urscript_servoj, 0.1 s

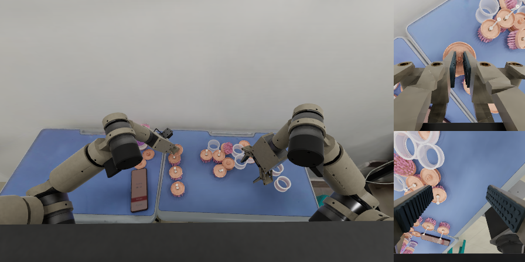R joints 139 -102 43 93 37 -121 -48, 355 -185 119, 6 16 -99, -90 -41 -12, 71. L joints -112 -104 151 -96 -5 92 -27, 457 81 106, 32 -34 -89, -65 -76 6, 10. Base. Head 0 53. Camera 78 0 721, 60 -1 -80, -1 -100 0
servoj([2.4188, -1.7823, 0.7548, 1.6302, 0.6472, -2.1097, -0.8306]) # right
rq_move(15) # right
servoj([-1.9615, -1.8157, 2.6434, -1.6819, -0.0874, 1.6128, -0.4627]) # left
rq_move(223) # left
set_base([0.000, 0.000, 0.0000])
set_head([0.0001, 0.9202])

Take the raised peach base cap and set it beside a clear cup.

servoj([2.4347, -1.7717, 0.7469, 1.6197, 0.6906, -2.0724, -0.7802]) # right
rq_move(14) # right
servoj([-1.9527, -1.8270, 2.6369, -1.6865, -0.0966, 1.6063, -0.3955]) # left
rq_move(255) # left
set_base([0.000, 0.000, 0.0001])
